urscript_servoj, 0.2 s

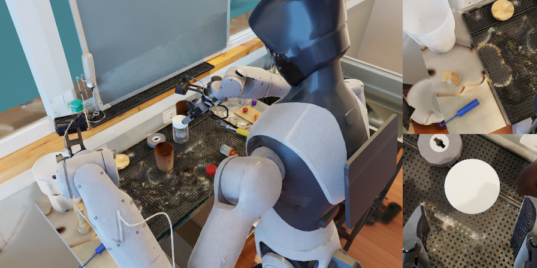R joints -17 -58 26 -114 -35 41 74, 475 -12 135, 60 35 -71, 50 -87 0, 83. L joints 110 -30 -161 -117 -8 -17 -81, 354 445 301, 76 -30 -57, -38 -92 -2, 121. Camera -282 681 903, 54 -55 -64, -71 -70 0
servoj([-0.2982, -1.0204, 0.4618, -1.9870, -0.6186, 0.7240, 1.2843]) # right
rq_move(80) # right
servoj([1.9196, -0.5277, -2.8149, -2.0480, -0.1332, -0.3042, -1.4182]) # left
rq_move(0) # left

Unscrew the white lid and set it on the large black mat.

servoj([-0.3057, -1.0359, 0.4535, -1.9553, -0.6182, 0.7113, 1.2589]) # right
rq_move(81) # right
servoj([1.9202, -0.5246, -2.7986, -2.0634, -0.1293, -0.2906, -1.3932]) # left
rq_move(74) # left
